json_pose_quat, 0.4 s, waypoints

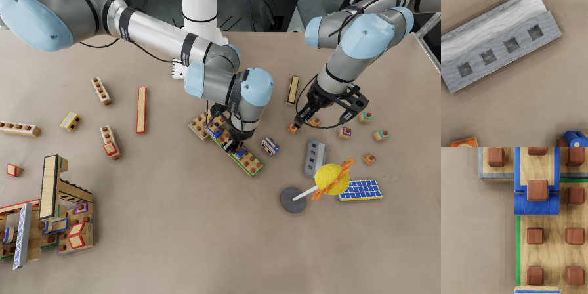R 502 111 62, 0 0 -100, -63 77 0, 32. L 457 322 151, 0 -1 -100, 63 -78 1, 43. Camera 800 5 697, -43 7 -90, 6 100 5
{"right": {"position": [0.502, 0.111, 0.062], "rotation": [0.000, -0.337, 0.942, -0.001], "gripper": 0.032}, "left": {"position": [0.457, 0.322, 0.151], "rotation": [0.004, 0.943, 0.334, 0.001], "gripper": 0.043}}

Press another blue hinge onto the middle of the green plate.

{"right": {"position": [0.495, 0.105, 0.063], "rotation": [0.000, -0.337, 0.942, -0.002], "gripper": 0.000}, "left": {"gripper": 0.042}}
